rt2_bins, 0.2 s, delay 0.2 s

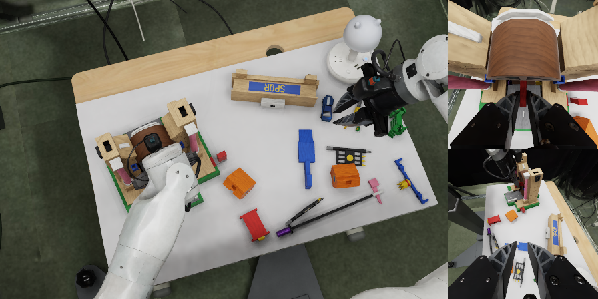R 402 -372 274, 10 59 -80, 99 -17 0, 19. L 436 12 124, 38 8 -92, 20 -98 0, 10. Camera 83 -37 1230, 31 -8 -95, -26 -96 0

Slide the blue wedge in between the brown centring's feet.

0 128 128 128 128 128 128 191 131 129 128 128 128 128 255
